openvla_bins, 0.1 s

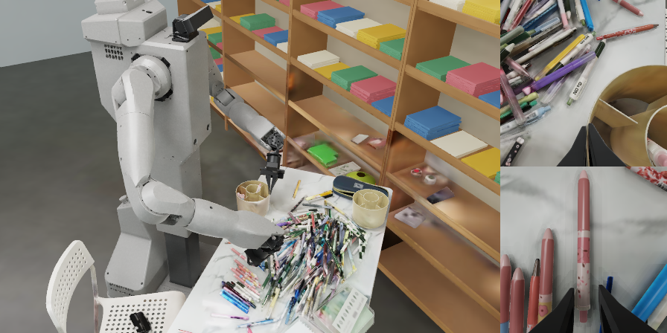R 5 348 1833, -36 52 78, 72 -38 58, 21. L 81 102 2030, -12 98 -18, -99 -11 7, 2. Camera 1341, 0 -83 -56

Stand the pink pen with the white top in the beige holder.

128 128 128 128 128 128 60 128 128 128 128 128 128 0
